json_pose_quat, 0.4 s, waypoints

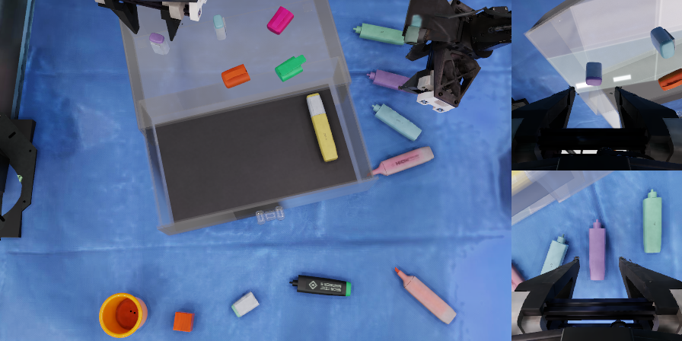R 170 -209 49, 12 45 -89, 97 -24 1, 47. L 188 168 151, -19 6 -98, -24 -97 -1, 47. Camera -166 1 782, 23 3 -97, 1 -100 -3
{"right": {"position": [0.170, -0.209, 0.049], "rotation": [0.144, -0.766, -0.598, -0.188], "gripper": 0.047}, "left": {"position": [0.188, 0.168, 0.151], "rotation": [0.017, -0.988, 0.121, 0.098], "gripper": 0.047}}

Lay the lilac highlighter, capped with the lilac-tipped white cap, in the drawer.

{"right": {"position": [0.169, -0.212, 0.039], "rotation": [0.141, -0.771, -0.595, -0.176], "gripper": 0.048}, "left": {"position": [0.189, 0.167, 0.150], "rotation": [0.018, -0.988, 0.120, 0.098], "gripper": 0.048}}
